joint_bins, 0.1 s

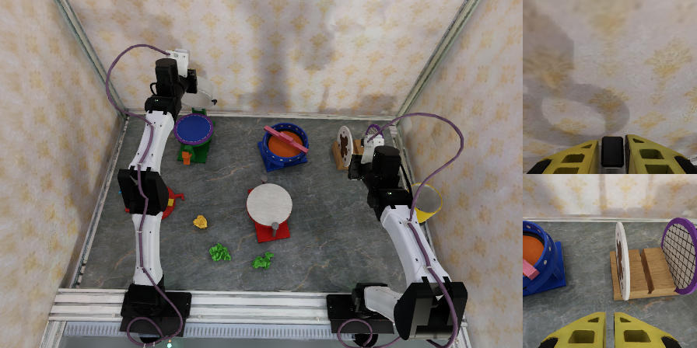R joints 1 72 55 -15 0 0, 398 -293 229, 85 3 -53, 3 -100 0, 0. L joints 0 138 140 -20 1 3, 692 251 283, 94 -10 -33, -10 -99 0, 14. Camera -108 11 995, 50 -1 -87, 1 -100 2

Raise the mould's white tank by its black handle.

128 128 128 128 128 128 0 128 121 128 110 128 128 0
